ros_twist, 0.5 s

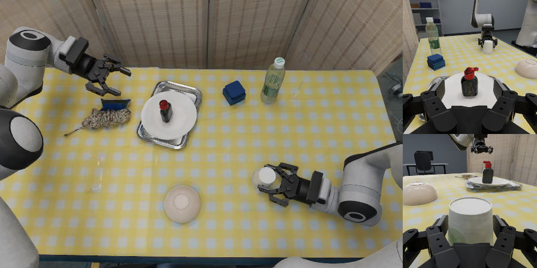R 335 -237 45, 40 90 -15, 91 -41 -1, 64. L 630 221 174, -31 -90 -31, -94 33 0, 72. Camera 126 -22 898, 40 -1 -92, -3 -100 0

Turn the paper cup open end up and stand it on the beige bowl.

right_twist: {linear: {x: -0.004, y: 0.000, z: -0.017}, angular: {x: 0.00, y: 0.00, z: 0.00}}
right_gripper: {position: 0.064}
left_twist: {linear: {x: 0.000, y: 0.000, z: 0.000}, angular: {x: 0.00, y: 0.00, z: 0.00}}
left_gripper: {position: 0.072}
